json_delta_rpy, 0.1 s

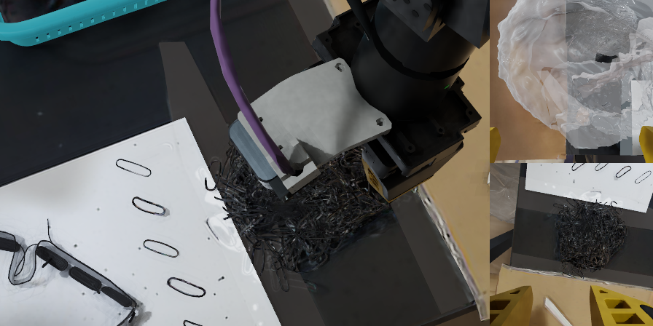R 204 -193 169, 1 18 -98, 98 19 4, 36. L 275 347 309, 50 0 -87, 1 -100 0, 93. Camera -61 -3 889, 36 -15 -92, -38 -92 0

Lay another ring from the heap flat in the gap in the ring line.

{"right": {"position": {"x": -2.7, "y": -7.8, "z": 2.8}, "rotation": {"roll": 0.2, "pitch": 0.1, "yaw": -1.5}, "grip": 0.38}}
